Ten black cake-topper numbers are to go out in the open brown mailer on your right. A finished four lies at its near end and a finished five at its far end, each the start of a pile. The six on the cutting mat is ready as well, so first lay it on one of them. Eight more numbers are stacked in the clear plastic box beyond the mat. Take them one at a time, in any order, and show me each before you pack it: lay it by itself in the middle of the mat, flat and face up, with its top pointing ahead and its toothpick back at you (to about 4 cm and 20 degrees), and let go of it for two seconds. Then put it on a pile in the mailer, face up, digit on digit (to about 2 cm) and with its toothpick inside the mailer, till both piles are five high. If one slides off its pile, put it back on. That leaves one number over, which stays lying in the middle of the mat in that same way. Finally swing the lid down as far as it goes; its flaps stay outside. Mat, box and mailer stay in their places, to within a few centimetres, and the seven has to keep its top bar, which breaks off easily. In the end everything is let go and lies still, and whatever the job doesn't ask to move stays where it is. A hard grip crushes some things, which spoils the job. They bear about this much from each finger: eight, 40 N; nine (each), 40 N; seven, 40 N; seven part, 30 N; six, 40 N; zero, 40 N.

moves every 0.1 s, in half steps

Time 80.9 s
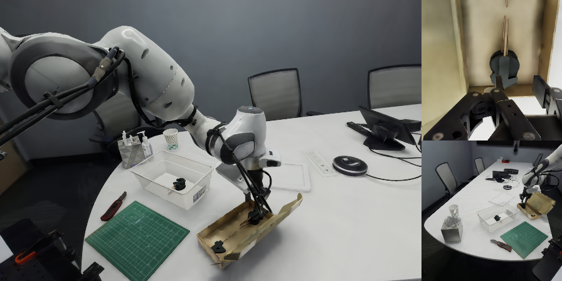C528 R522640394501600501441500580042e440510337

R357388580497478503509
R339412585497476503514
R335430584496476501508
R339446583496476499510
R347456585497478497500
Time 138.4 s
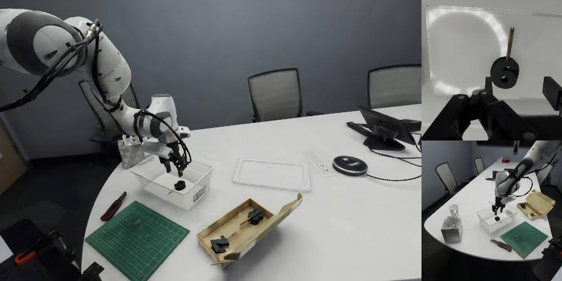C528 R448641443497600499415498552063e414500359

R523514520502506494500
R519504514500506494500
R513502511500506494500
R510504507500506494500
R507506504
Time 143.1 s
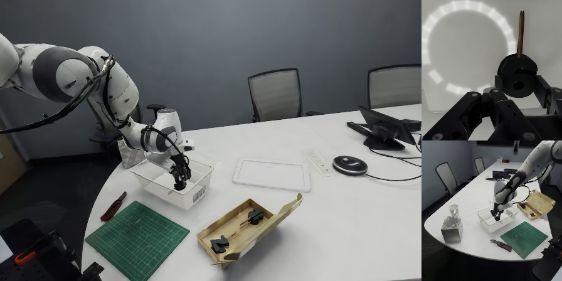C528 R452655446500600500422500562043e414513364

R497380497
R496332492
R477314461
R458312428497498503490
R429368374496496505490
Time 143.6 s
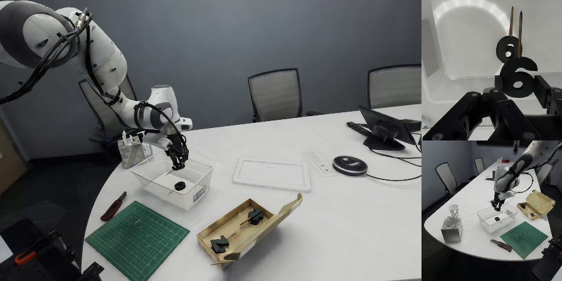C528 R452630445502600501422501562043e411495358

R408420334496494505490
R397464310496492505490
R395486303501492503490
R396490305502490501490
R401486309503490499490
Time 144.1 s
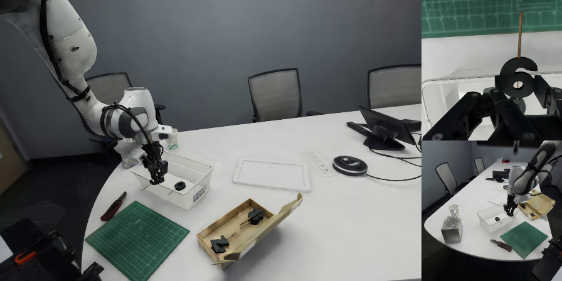C528 R435628414499600498421500562043e406475347

R411508325503488499490
R421532340505490497490
R438580377505492497490
R453618411505494497490
R468632456505494497490
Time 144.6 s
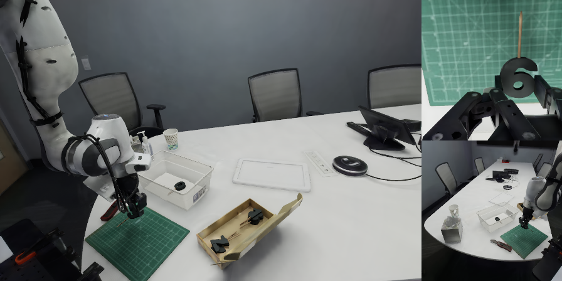C528 R423640385499600498420501560043e404474346

R481636488504494499490
R493610508504494499490
R503582524504494499490
R507552530505494497490
R507530532505496497490
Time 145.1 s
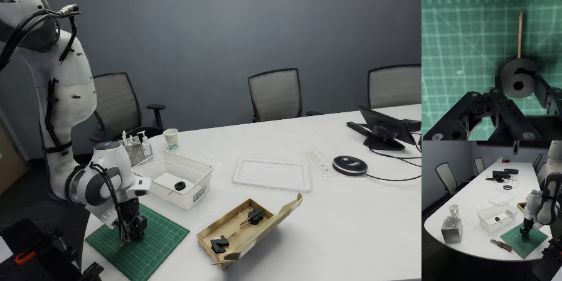C528 R420657382499600498419501559043e408488357

R504516528504496499490
R502506528
R500502525
R501502523
R500502521
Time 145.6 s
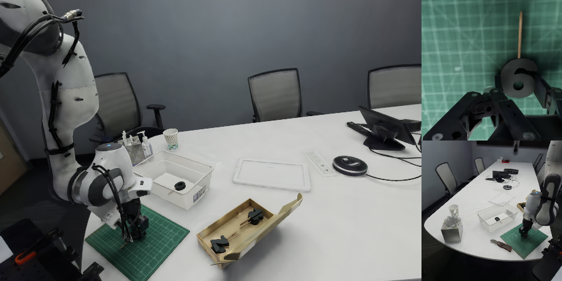C528 R421658383500600499419501559043e408490358

R498502518
R496502513
R496502507
R497502503
hold
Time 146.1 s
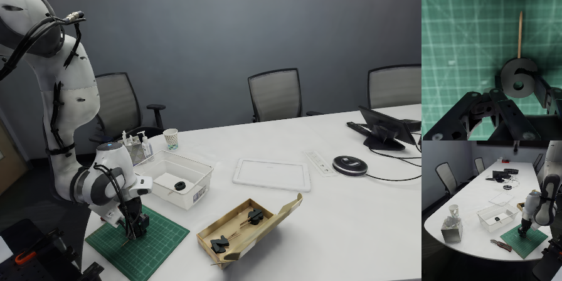C528 R421658385500600500418500558043e408491358

hold
hold
hold
hold
hold
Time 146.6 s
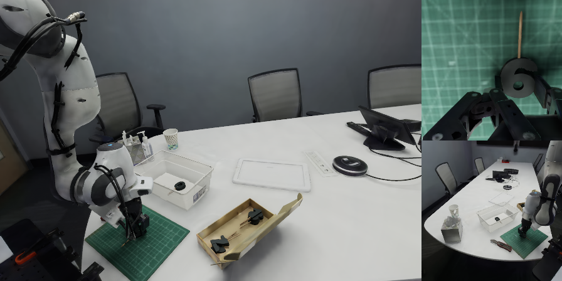C528 R421658385500600500418500558043e409491358

hold
R498498499501498498540
R498498499501498498540
R498500499500498500540
R499500497498500499538
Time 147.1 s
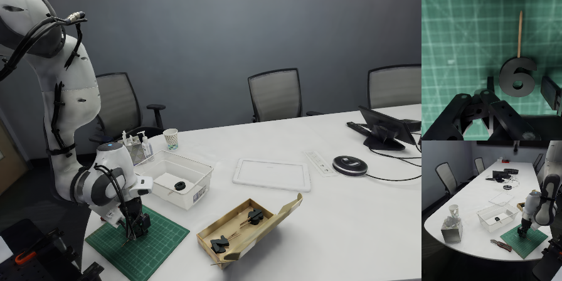C528 R421658386500600500418499558063e409491358

R499500497498500499529
R499500497498500499520
R499500497498500499511
hold
R501500496
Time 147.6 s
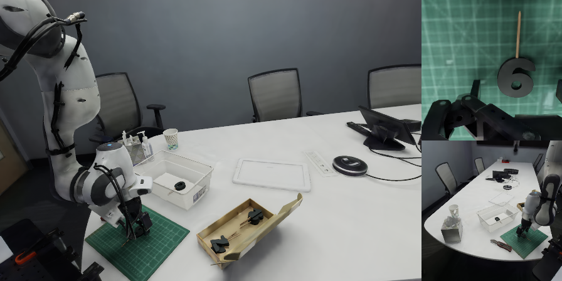C528 R421658386500600500418499557088e408491358

R502500494
R504500495
R501500496
R501498496
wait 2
R500500500
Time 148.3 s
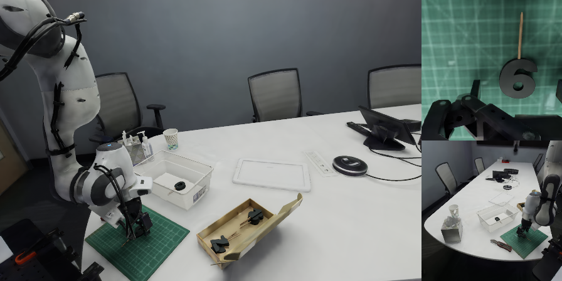C528 R421658385500600500418500558088e408491358

R500502500
hold
hold
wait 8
R499502502500500500460
R499502502500500500460
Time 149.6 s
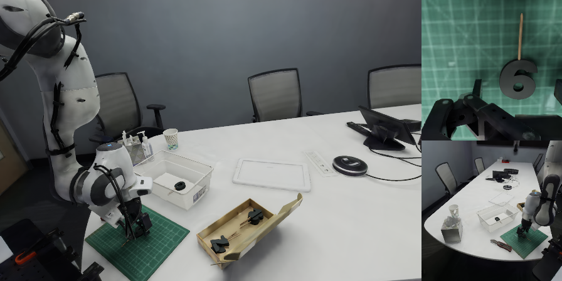C528 R421659385500600500418500558080e408491358

R499502502500500500460
R499502502500500500460
R501502503500500500460
R501500503500500500460
R501500503500500500460
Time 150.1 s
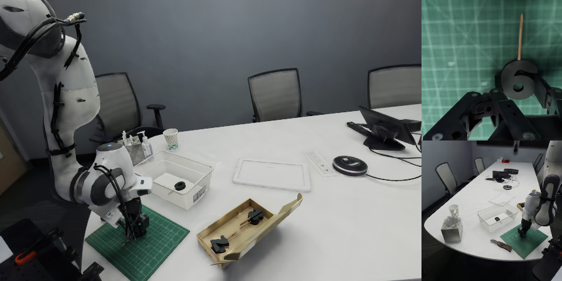C528 R421659385500600499418500558043e408491359

R500500500500500500460
R500500500500500500460
R500500500500500500460
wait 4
R500470500500492500490
R500440500500484500490
R503386499500468500490
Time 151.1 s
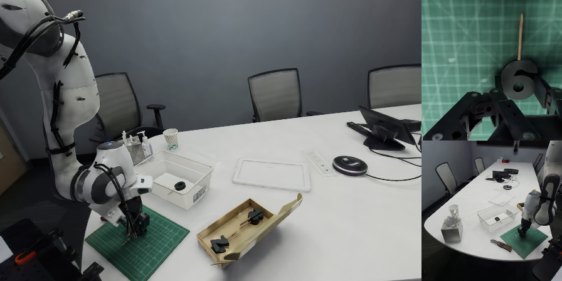C528 R421657386500600499417501555043e408488356

R504338495500454500490
R535318482502422501490
R565316466501396503490
R604356449502378501490
R592404449503406499490
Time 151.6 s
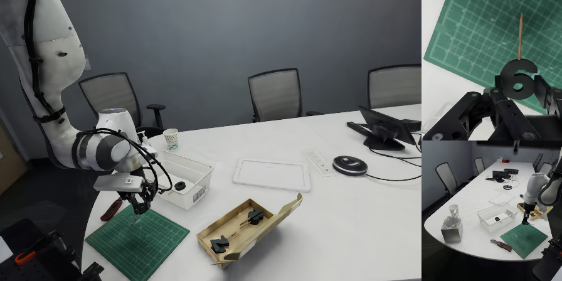C528 R432631386500600499400500507042e411470336

R595442453503402499490
R554470469500424500490
R570478478502408501490
R558482489503428499490
R588482486503412499490
